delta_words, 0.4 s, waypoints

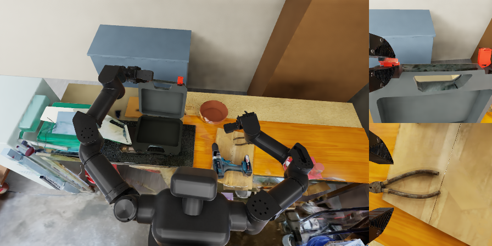R 417 1156 611, 30 95 8, -11 -4 99, 71. L -206 916 863, 28 76 59, -11 63 -77, 13. Camera 1239, 2 85 52, 100 -2 0

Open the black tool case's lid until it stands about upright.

R left 4 down 2 away 3 tipnear 1 ccw 2 tipright 2 close 1 L close 5
